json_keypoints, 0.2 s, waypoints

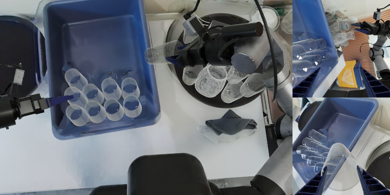R 473 -99 276, 31 65 -69, 62 -69 -38, 62. L 353 231 286, 29 -91 -30, -22 -37 90, 82. Camera 120 12 1269, 21 -1 -98, -7 -100 0
{"right": {"points": [435.8, -176.9, 358.4, 447.7, -70.2, 290.9, 498.3, -126.8, 260.1]}, "left": {"points": [317.6, 339.8, 322.1, 341.1, 212.0, 332.3, 364.0, 249.5, 240.4]}}

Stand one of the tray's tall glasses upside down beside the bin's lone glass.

{"right": {"points": [397.8, -162.7, 344.0, 424.5, -56.7, 290.2, 449.2, -81.9, 268.8]}, "left": {"points": [328.5, 309.9, 307.5, 348.0, 184.7, 337.1, 360.5, 204.0, 239.1]}}
